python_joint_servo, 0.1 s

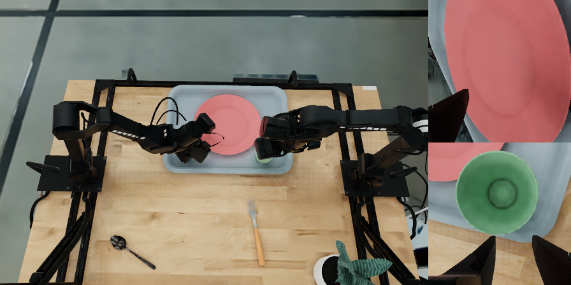R joints -6 88 69 -64 7 69, 55 -171 147, 15 11 -98, 24 -97 -7, 29. L joints 13 104 45 14 -20 70, 145 61 52, 47 -57 -67, -43 52 -74, 80. Camera -318 30 1043, 40 0 -92, 2 -100 0
right.servo_j([-0.112, 1.535, 1.210, -1.110, 0.127, 1.202])
right.gripper.move(0.029)
left.servo_j([0.220, 1.810, 0.777, 0.244, -0.355, 1.225])
left.gripper.move(0.080)

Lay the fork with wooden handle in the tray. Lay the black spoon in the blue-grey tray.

right.servo_j([-0.005, 1.556, 1.251, -1.159, 0.130, 1.320])
right.gripper.move(0.030)
left.servo_j([0.178, 1.696, 0.745, 0.122, -0.370, 1.168])
left.gripper.move(0.079)
